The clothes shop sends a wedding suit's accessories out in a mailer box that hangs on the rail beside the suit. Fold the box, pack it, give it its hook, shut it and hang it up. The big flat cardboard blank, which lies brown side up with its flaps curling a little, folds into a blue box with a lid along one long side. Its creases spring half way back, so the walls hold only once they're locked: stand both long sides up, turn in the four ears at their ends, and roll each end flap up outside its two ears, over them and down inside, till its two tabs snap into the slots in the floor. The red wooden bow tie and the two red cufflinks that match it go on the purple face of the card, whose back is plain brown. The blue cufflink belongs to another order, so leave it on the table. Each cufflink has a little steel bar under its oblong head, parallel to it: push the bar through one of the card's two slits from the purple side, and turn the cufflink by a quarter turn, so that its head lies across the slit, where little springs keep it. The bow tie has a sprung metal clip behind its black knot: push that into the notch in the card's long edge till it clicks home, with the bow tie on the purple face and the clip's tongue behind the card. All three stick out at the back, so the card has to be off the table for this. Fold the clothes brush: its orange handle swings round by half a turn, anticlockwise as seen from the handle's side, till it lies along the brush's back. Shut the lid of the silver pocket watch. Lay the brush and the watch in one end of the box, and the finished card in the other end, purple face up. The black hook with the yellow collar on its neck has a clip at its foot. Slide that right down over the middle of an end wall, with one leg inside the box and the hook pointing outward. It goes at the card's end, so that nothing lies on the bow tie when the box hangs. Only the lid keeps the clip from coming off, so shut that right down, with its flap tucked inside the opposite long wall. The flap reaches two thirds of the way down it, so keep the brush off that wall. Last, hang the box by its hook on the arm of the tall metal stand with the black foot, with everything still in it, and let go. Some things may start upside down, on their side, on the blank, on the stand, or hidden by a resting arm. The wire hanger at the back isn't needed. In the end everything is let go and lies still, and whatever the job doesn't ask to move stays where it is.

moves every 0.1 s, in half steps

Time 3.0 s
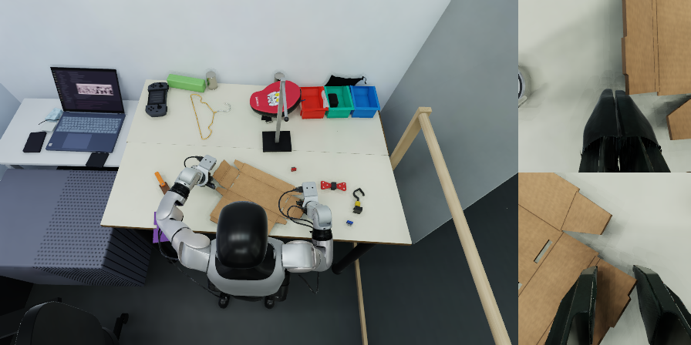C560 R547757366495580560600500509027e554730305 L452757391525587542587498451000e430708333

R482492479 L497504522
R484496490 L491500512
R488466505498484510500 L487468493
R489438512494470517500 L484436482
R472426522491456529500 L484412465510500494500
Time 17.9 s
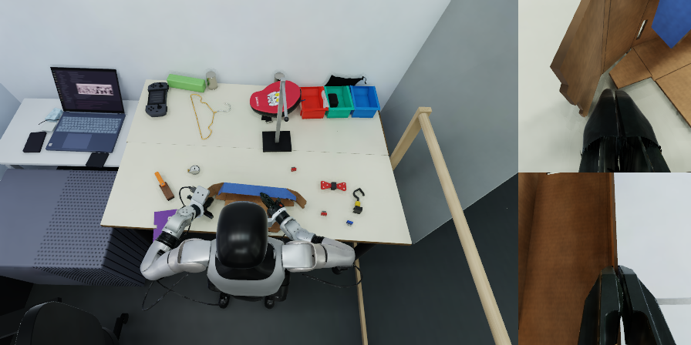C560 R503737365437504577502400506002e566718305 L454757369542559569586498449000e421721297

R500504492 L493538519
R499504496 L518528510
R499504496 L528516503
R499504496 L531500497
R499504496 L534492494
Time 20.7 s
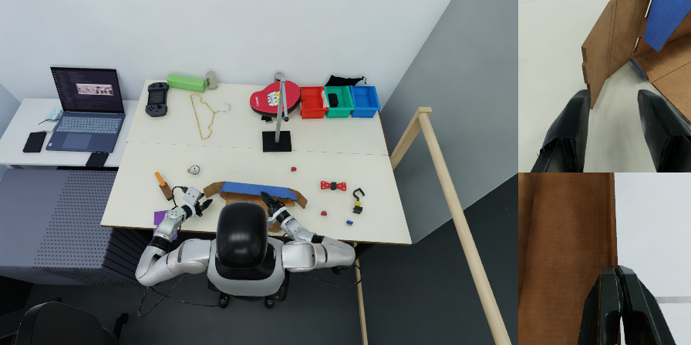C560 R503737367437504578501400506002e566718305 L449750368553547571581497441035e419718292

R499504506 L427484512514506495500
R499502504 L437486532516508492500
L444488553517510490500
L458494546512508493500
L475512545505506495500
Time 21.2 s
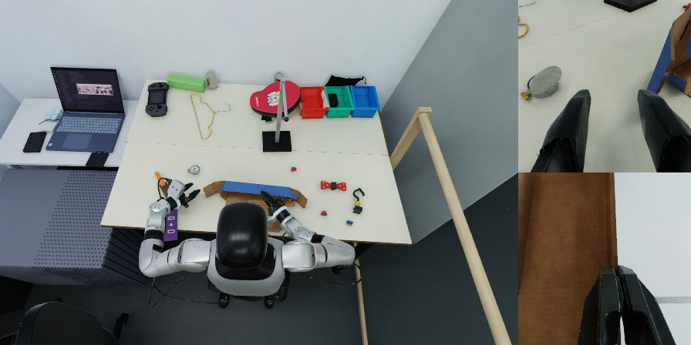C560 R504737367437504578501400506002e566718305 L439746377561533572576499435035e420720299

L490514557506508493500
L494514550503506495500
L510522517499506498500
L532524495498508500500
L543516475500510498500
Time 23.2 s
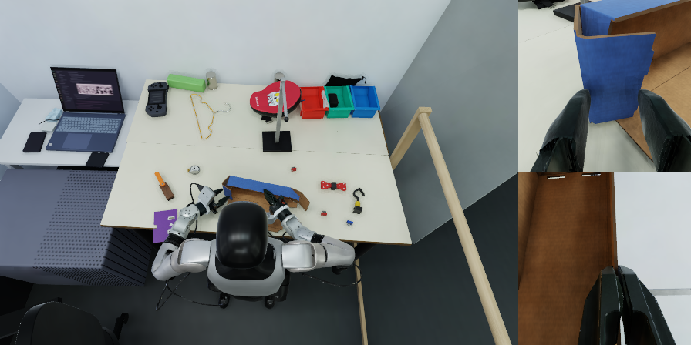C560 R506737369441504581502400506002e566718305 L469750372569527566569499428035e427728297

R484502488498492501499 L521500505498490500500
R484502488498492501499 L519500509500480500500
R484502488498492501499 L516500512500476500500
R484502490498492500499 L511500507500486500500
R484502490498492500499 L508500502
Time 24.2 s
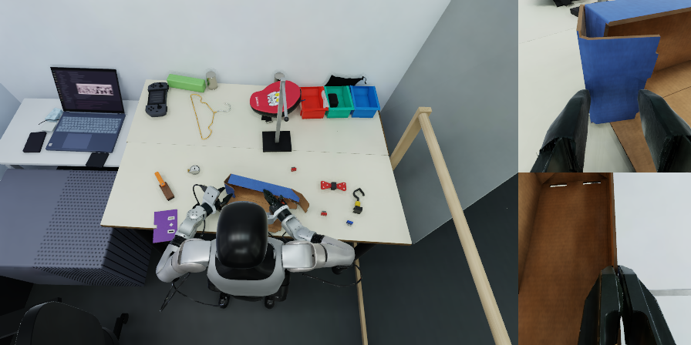C560 R506737369441503580502400505002e566718305 L471750374560528575578499438035e429730297

R486502490498492500499 L507500497
R486502490498494500499 L490502498502518499500
R488502491498494500499 L474502496502532499500
R489502493 L469502501502542499500
R495504497 L471502508500540498500
R500504500500500500499 L484504517498540500500
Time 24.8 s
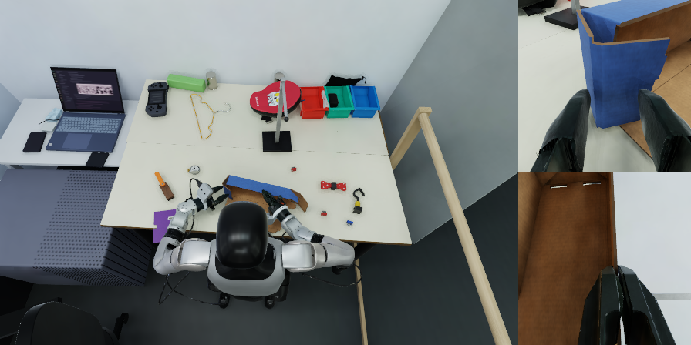C560 R504737368439503579502400506002e566718305 L468749375578525558560500420035e427728303

L493504521498538501500
L508508516496524501500
L517508508498510500500
L516508502
L516504504498498501500
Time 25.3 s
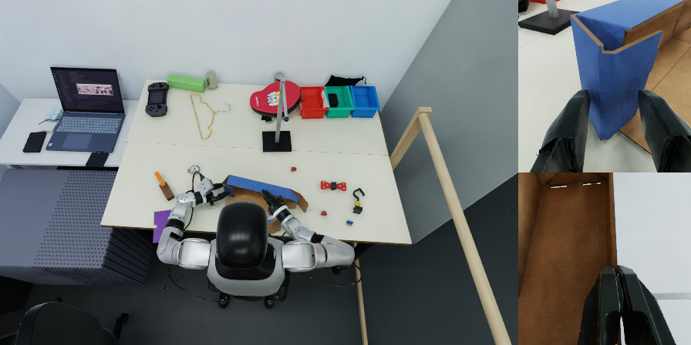C560 R504737368439503579502400505002e566718305 L470750377585525546548499412035e429727310

L515502506500494502500
L519500505500494502500
L518500500500494500500
L520500503498486500500
L521500505499478498500
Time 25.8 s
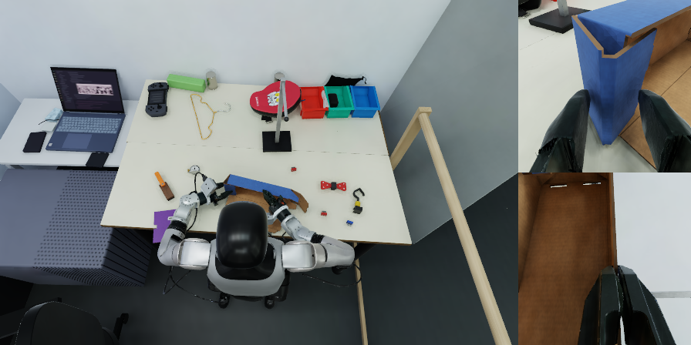C560 R505737369440503580502400505002e566718305 L472750379580526554556500417036e429728309

L521500507498478500500
R497502497 L516498502500488500500
R497502497 L511498498
R497502497 L509498498
R497502497 L509498498
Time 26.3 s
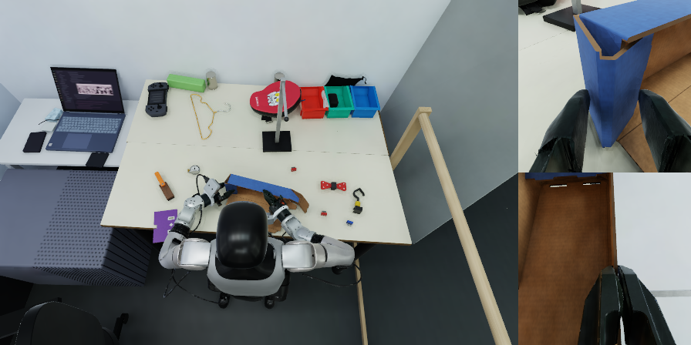C560 R505737369440503580502400505002e566718305 L473750379574527561564500423036e430730306

R495502497 L509498498
R495502497 L509498498
R495502497 L509498498
R495502497 L509498498
R495502497 L509498504500488498493
R495502497 L508498510499472498493
R495502497 L505498512498474500494
R495502495 L505496512500474502500
R495502495 L505498515500472502500
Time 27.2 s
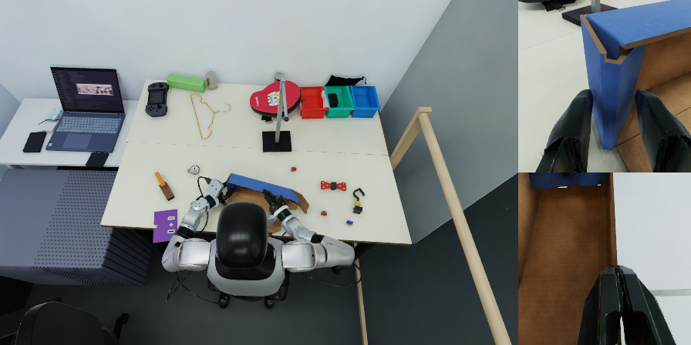C560 R505737369441503580502400505002e566718305 L475750381563527573576499435031e432732304

R493502494 L505496515502470500500
R495502497 L500498510502482500500
R495502497 L499498504501492502500
R495502497
R495502497
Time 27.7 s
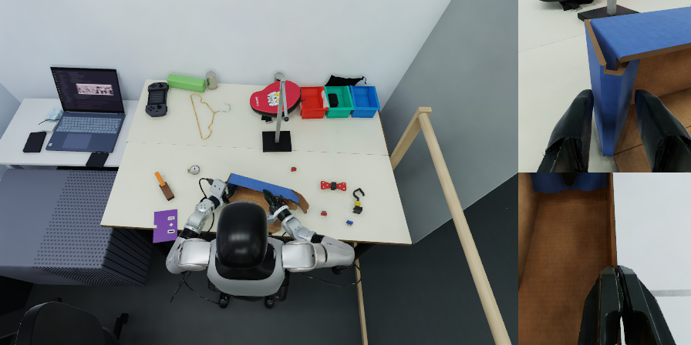C560 R505737369440503580502400505002e566718305 L475750382555527579582499443030e435733303

R495502497
R495502497
R495502497
R495502497
R495502497 L495500505500492500470
R495502497 L492500508500482500470
R495502497 L497498505498480500482
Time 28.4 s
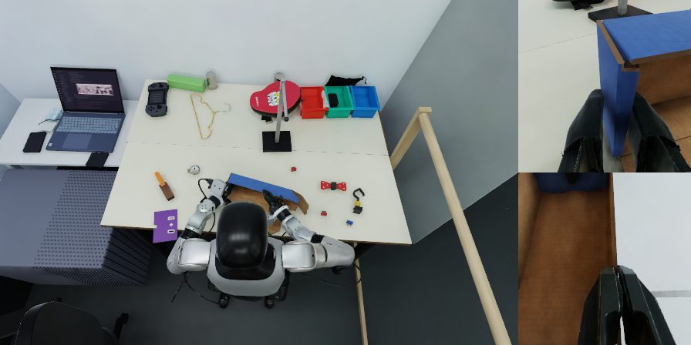C560 R505737369440503580502400505002e566718305 L474750384549527583586500449014e436734303

R497502497 L497498503498478500485
L497500503498478500487
L498498501500478500488
L500500502500478500489
L500500502500476500490
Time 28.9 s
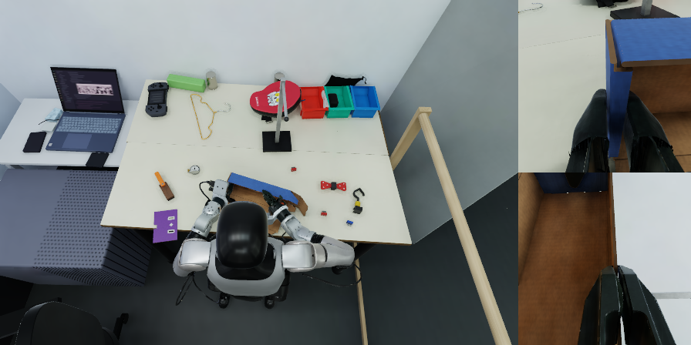C560 R505737368439503579502400505002e566718305 L473750384534528590594500465009e441736302

L500500502500476500491
L498500500500476502492
L498500500500484502492
L498500500500492502491
hold
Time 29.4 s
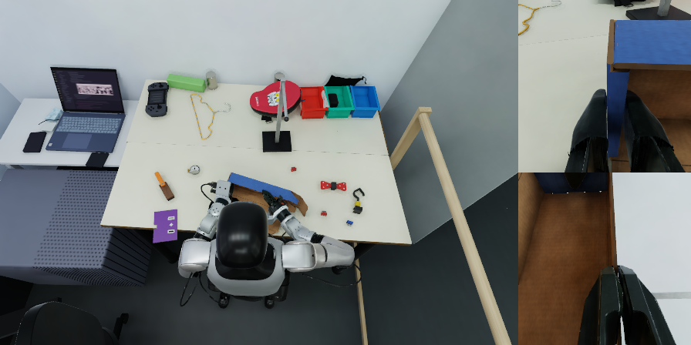C560 R505737368439503579502400505002e566718305 L473750384523529593597500475010e444738301

hold
hold
L499500498500498500516
L499498494500498500516
L497494477500500500513
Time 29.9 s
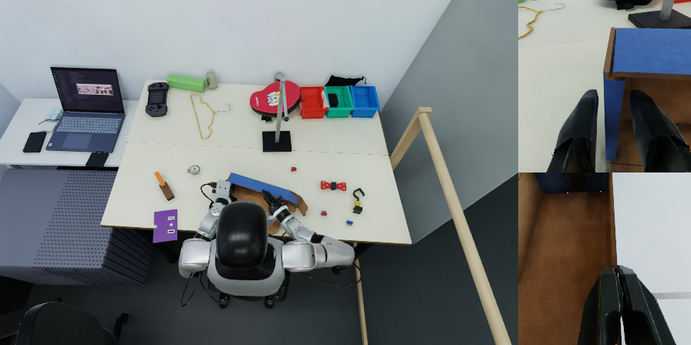C560 R505737368439503579502400505002e566718305 L473749384522527594597500478024e444738300

L495496462
L493496459
L498496473
L499498477
L499502477
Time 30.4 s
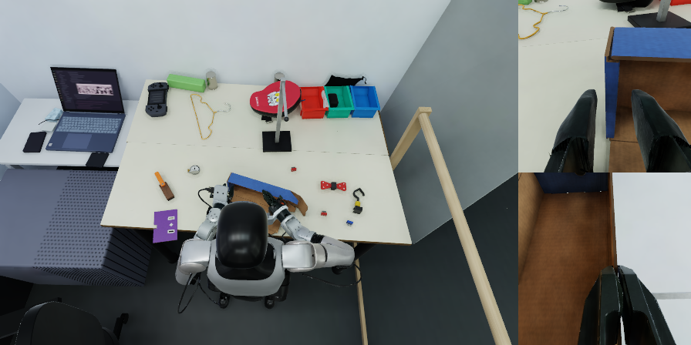C560 R505737368439503579502400505002e566718305 L471746378521527594598500478025e443737295

L499504477
L499504479
L499504479
L499506477
L499506479
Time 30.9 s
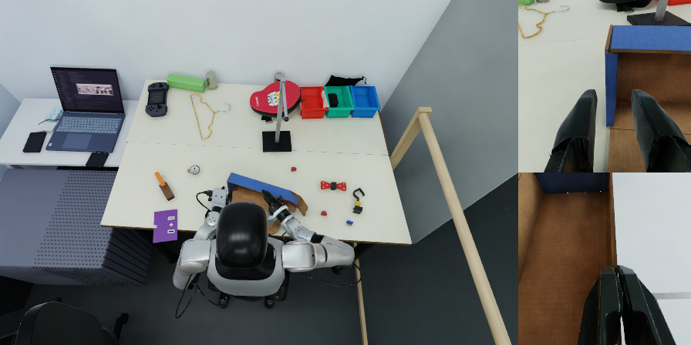C560 R505737368439503579502400505002e566718305 L470745374521527594598500478025e441736291

L502506484
L502506490
L502510492
L502512492
L501512494
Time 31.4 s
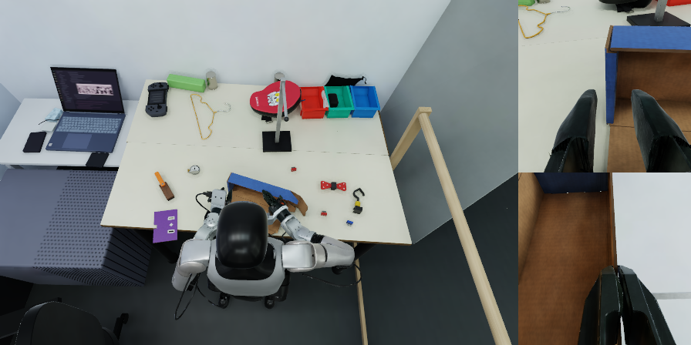C560 R505737368439503579502400505002e566718305 L470745373521526594598500478025e441736290

L503512495
L503510495
L503508497
L502506499
L500504498
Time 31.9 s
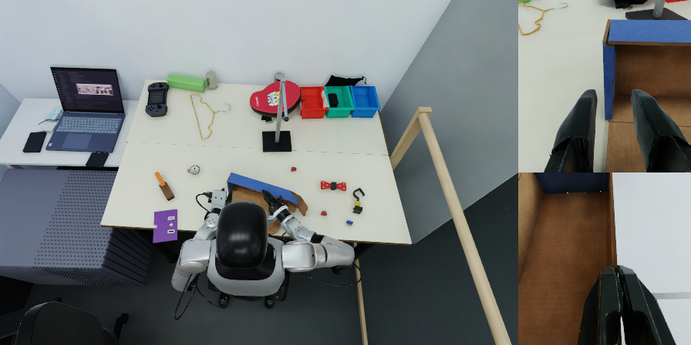C560 R505737368439503579502400505002e566718305 L470746373522528594597500477025e441736290

hold
hold
hold
hold
R500500500500500500529 L496474481505514503500
R500500500500500500529 L491450459510530509500
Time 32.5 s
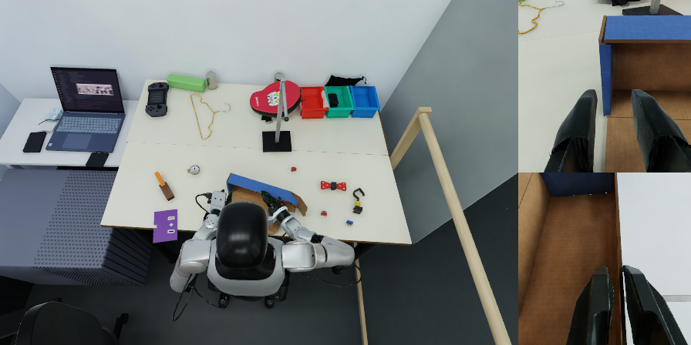C560 R504739367438507578501400509019e566718305 L470745370526529592596502472025e439735289

R503494505504502501519 L498448465527536523500
R504482509507502504500 L512458484542536531500
R520482478507502504500 L517474498552536539500
R536484445 L517488496553536544500
R550470436491506519500 L519490496553536544500
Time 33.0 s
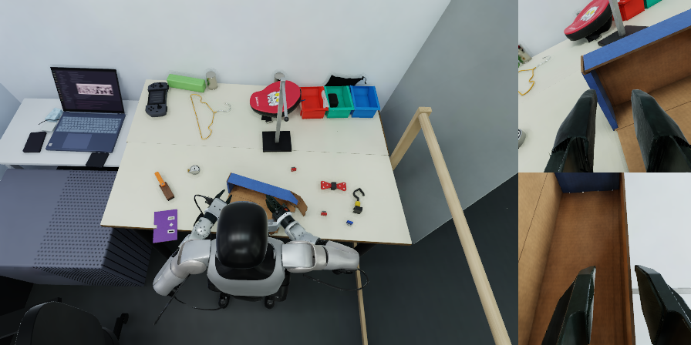C560 R509740361440507579501401510030e569714301 L472739367547511588580537453025e429728287

R552454445481508539500 L520490494555536546500
R554444470467512554500 L520490494553534545500
R552444488463514561500 L518492494553534545500
R548444499460514565500 L516492494553534545500
R549450499458516566500 L514494493553534545500
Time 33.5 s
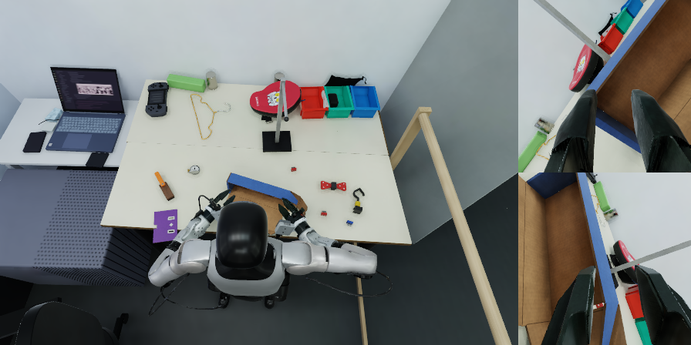C560 R522731355445508583537413533030e575697295 L476737366568498573547578458025e425726293

R552460504456516566500 L514496493551534545500
R555472511456518566500 L514496495551534545500
R560482516456518564500 L511496496551534545500
R560486516457518562500 L511498496551532543500
R562486517457518562500 L522500511543526537500
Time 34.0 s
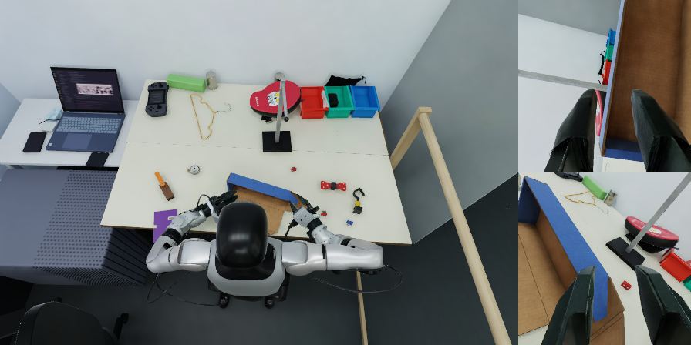C560 R533726357449512585573454550030e575685296 L481736365586500551509598485025e424724303

R564488515457518562500 L532502528536522531500
R568488516457520562500 L541502545521510517500
R568488516457520560500 L544506547509502506500
R551492512472516539500 L547504546
R533498508488512518500 L550502543
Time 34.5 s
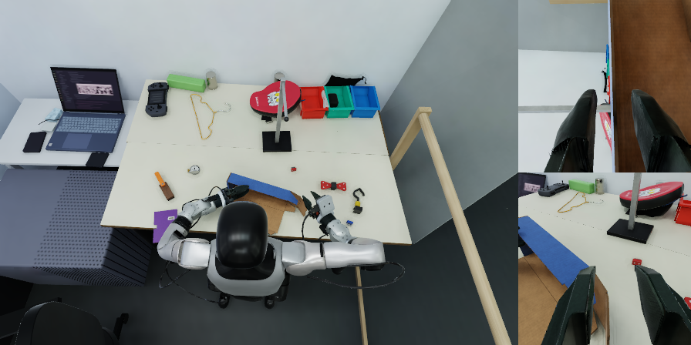C560 R544724359453518586588500548030e573680297 L493737372590502543499600496025e429726313

R512502501497504503500 L530498530
R508502500 L508498520
R508502500 L495494513
R508502500 L495490511
R506502499 L495488511
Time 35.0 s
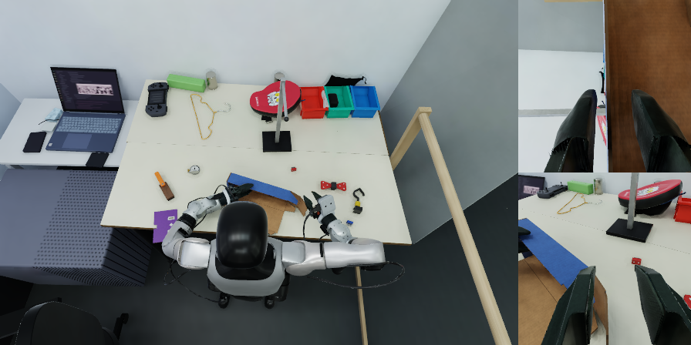C560 R544724359453518587588502547030e573680297 L495738374590504544498600495025e432728316

R504502499 L495488511
L496488509
L496492507
L499494506
L500496502
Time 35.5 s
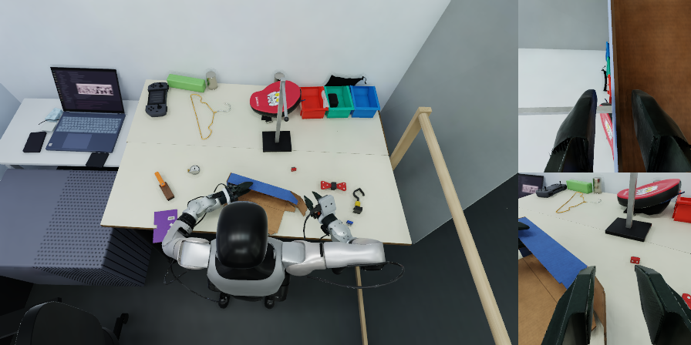C560 R545724359454518587588501547030e573679297 L495737375590503544499600497025e432727316

hold
hold
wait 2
R500500500500500500471 L500500500500500500474
R500500500500500500471 L500500500500500500474
R500500500500500500484 L500500500500500500487
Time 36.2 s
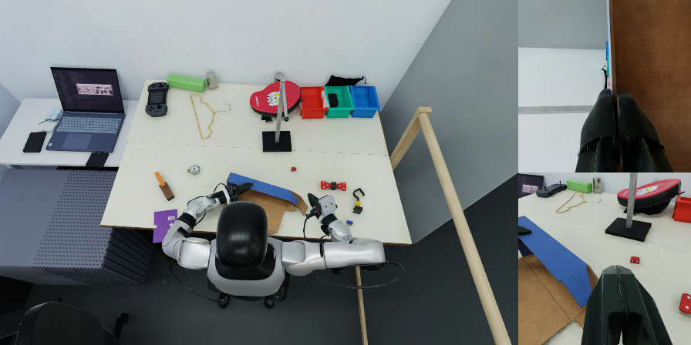C560 R545724359454518587588501547000e573680297 L495736375589503545499600497002e432727316

hold
hold
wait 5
R499506504 L499500496500492500498
R498514510 L496498493500482500498
R497518514 L496494491502476500498
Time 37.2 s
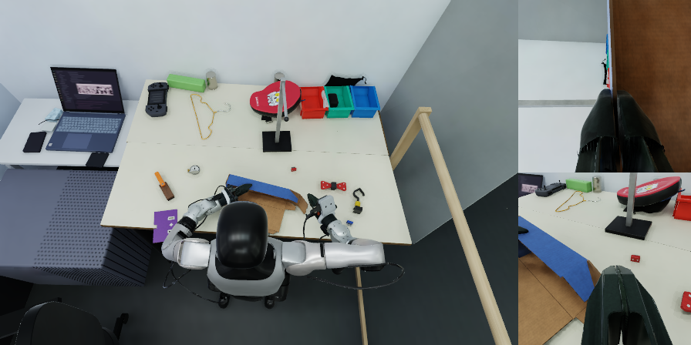C560 R545726360454519587588502547000e574681296 L494737374586502551500600496002e432729313

R497518514 L496494493501476502498
R497516514 L496496493501476502498
R496518516 L496496493503476503498
R495510511 L499496494504484501498
R498508510 L499498494503486503498
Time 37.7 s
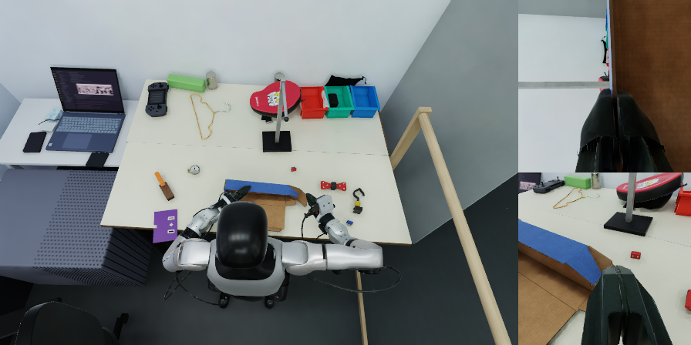C560 R545730362454519587588502547000e575687296 L493736372576503564500600496002e433732304

R496506509 L499500494501486502498
R495508511 L500502492501486502498
R495508511 L500502492501486502498
R497508514 L501504488502484500498
R497508512 L503502488502486500498
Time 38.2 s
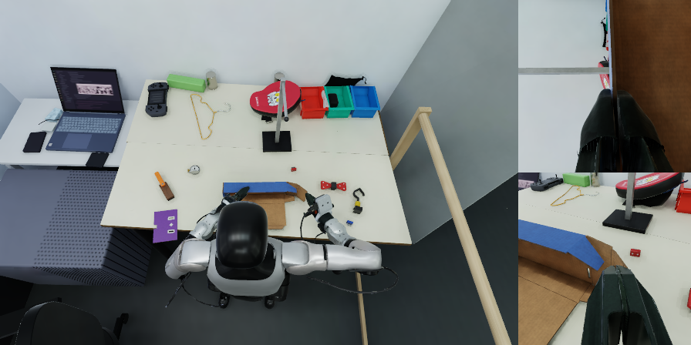C560 R544733364454519587589502546000e575690296 L491737372568502574500600496002e435734299

R496502509 L504502491501492502498
R497498505 L506504491
R497494505 L508502492
R497494505 L508502492
R495494505 L508502492
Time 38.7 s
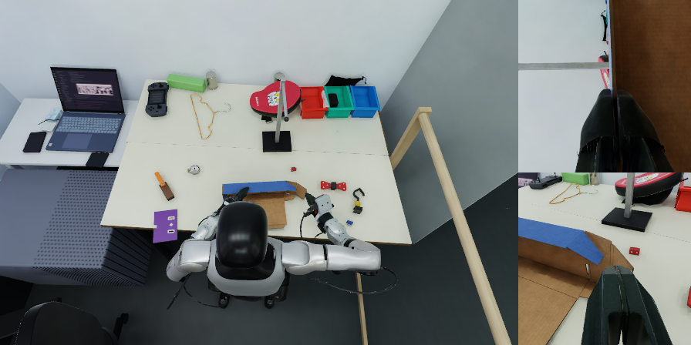C560 R545734364454520587589502546000e575691296 L491737371565503576500600497002e436735298

R495492505 L508502494
R497494503 L505502497
R498496501
hold
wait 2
R488500518496502499500 L500502500
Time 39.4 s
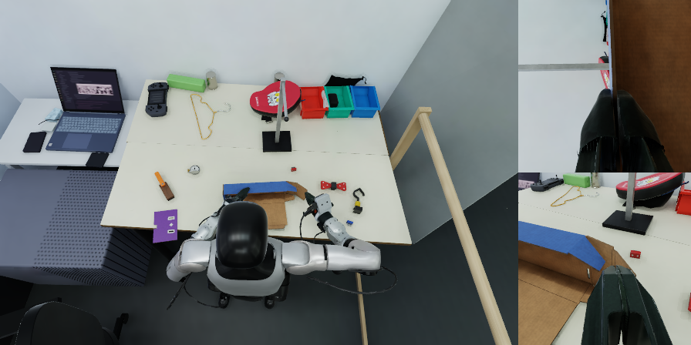C560 R544733365454519587588501547000e575691297 L491737371565503576500600497002e436735297

R475502535493504496500 L500504498
R467504544489506495500 L500506498
R467508544487506495500 L500506500
R473530528485504494500 L500506500
R478550513483502492500 L500506500
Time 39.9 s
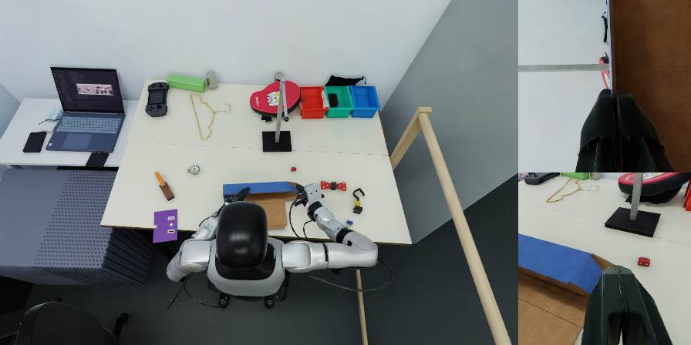C560 R536735373456526586589502545000e575695301 L492737371565502576500600498002e436735297

R481558502484502490500 L498506500
R480558499484502490500 L498506500
R476552496486500490500 L498506501
R474550496486500490500 L498506500
R506542485482496488500 L498506500
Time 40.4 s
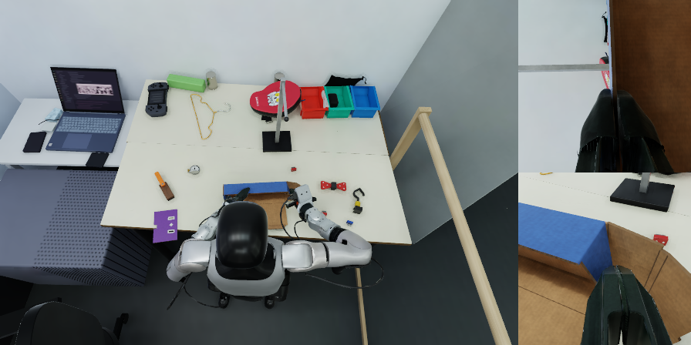C560 R531745373458537583589502545000e574702303 L492737371565502576500600498002e437735297

R539536476478490487500 L500504500
R554542480474490488500 L500504500
R548556489474494490500 L500504500
R533566500476498488500
R521568505480500489500
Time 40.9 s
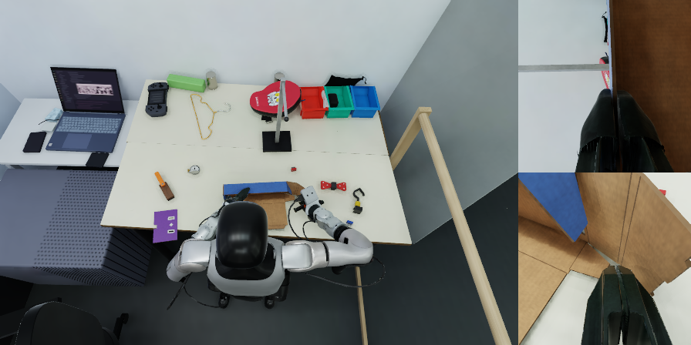C560 R540756371458554573587501549000e574700304 L492737371565502576500600498002e437735297

R500550508487500493500
R483532510493500494500
R470508507
R469496503
R464490498
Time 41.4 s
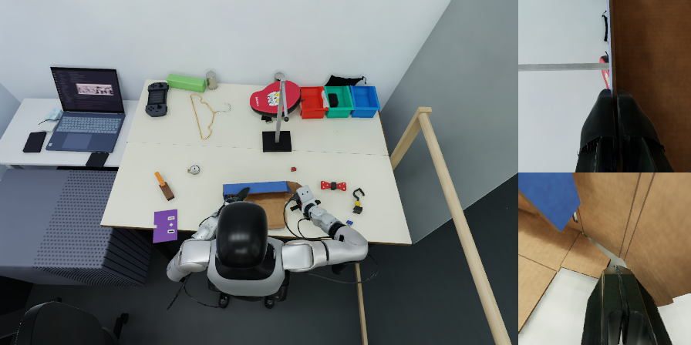C560 R538760373463559572588498547000e572704307 L491737371565502576500600498002e437735297

R464492496499496504500
R462490495499494506500
R461488493498492508500
R459486492498492510500 L503502497
R459488492498492510500 L503502497
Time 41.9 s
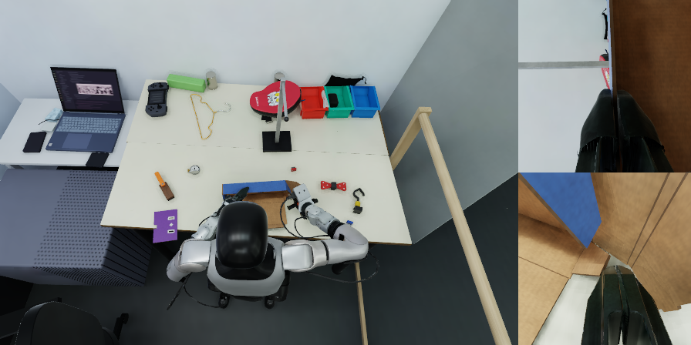C560 R534758373462559571588499548000e572704308 L491737371564502577500600498002e437735297

R465490494496494507500 L503502497
R483488502 L503502497
R487490503 L503502497
R493492503 L503502497
R495494503 L502502499
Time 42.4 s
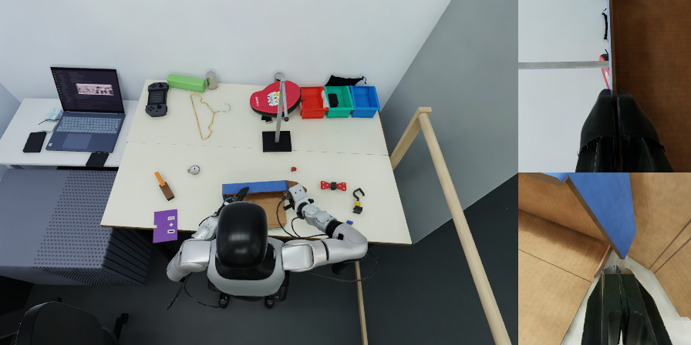C560 R531757372460560569587501550000e572704308 L491737371564502577500600498002e437735297

R495494503
R497494503
R497494503
R497494503
R499494504
R499496504
hold
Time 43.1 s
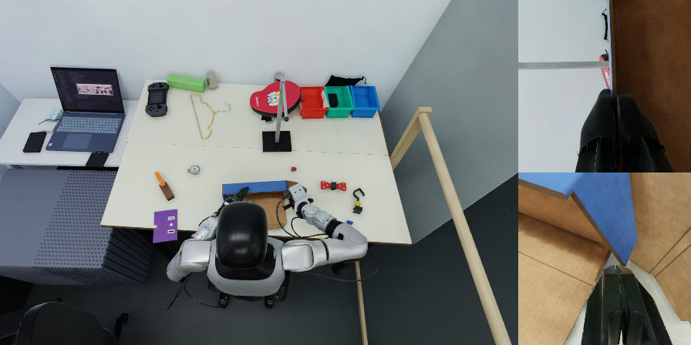C560 R530757372459559570587501550000e572703308 L491737371564502576500600498002e437735297

hold
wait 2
R524490485505498503536
R548480472509494504536
R563472468515490508526
R563464476519488509507
